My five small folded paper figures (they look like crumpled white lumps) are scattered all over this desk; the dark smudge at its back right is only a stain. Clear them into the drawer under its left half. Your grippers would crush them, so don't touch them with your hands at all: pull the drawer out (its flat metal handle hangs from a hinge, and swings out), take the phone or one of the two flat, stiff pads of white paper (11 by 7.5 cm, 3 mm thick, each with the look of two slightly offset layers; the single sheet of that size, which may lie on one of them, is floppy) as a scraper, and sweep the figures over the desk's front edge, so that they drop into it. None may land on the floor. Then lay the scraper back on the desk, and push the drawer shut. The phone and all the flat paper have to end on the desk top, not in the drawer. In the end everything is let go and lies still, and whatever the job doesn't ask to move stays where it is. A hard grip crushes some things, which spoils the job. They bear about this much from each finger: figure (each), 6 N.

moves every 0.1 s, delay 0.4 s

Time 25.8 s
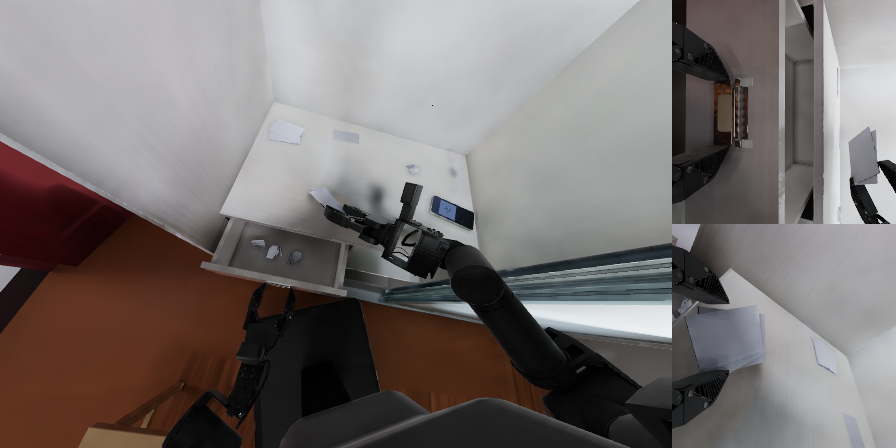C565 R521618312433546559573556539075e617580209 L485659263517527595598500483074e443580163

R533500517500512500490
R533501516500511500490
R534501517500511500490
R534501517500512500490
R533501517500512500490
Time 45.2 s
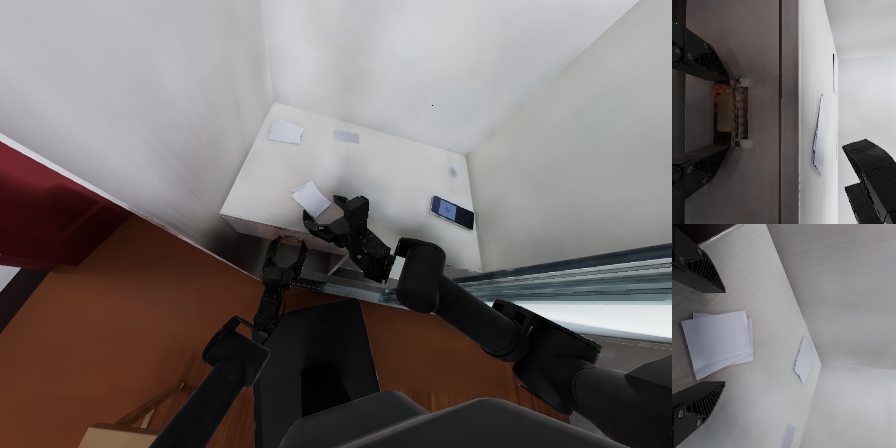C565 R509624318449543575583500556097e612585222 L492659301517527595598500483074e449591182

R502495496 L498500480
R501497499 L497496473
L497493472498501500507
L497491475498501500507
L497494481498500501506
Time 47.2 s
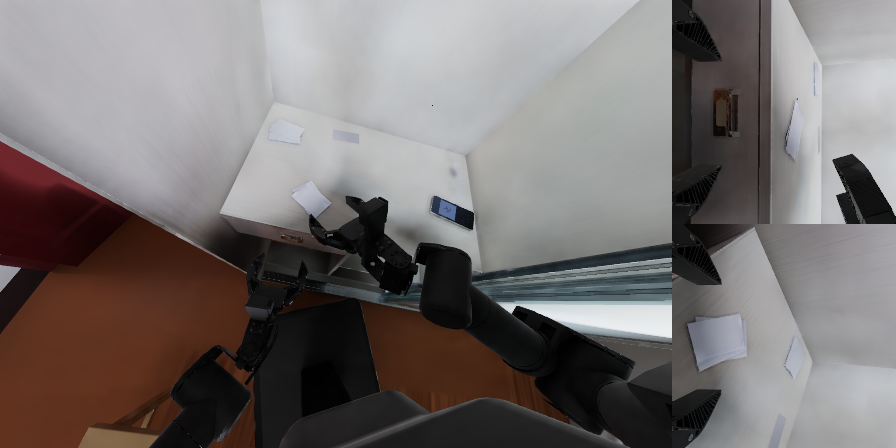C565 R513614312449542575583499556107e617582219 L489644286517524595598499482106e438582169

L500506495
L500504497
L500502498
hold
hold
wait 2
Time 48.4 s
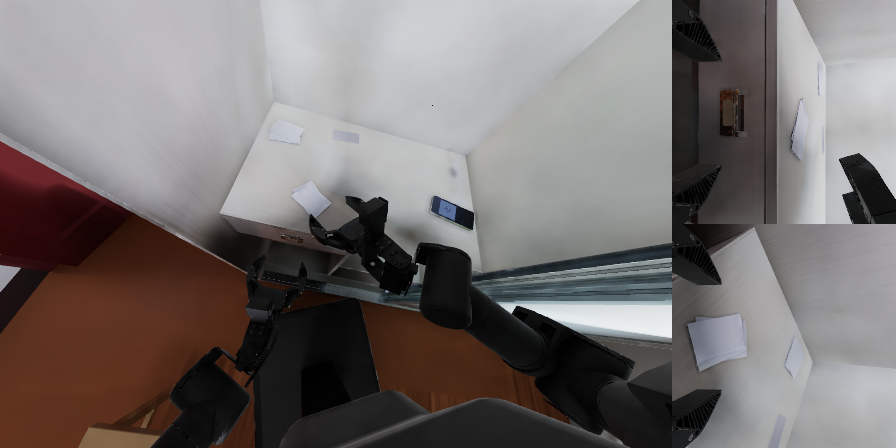C565 R513614312449542575583499556107e617582219 L489646285517526595598500482106e437582168

hold
hold
hold
hold
hold
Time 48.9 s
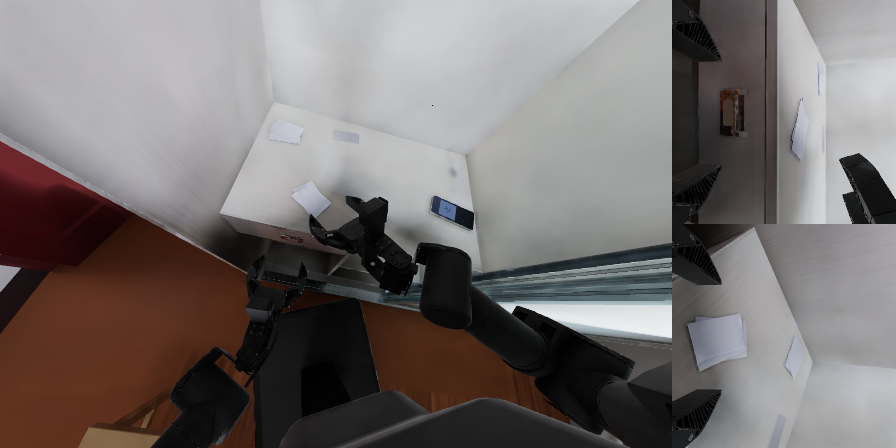C565 R513614312449542575583499556107e617582219 L489646285517526595598500482106e437582168

done
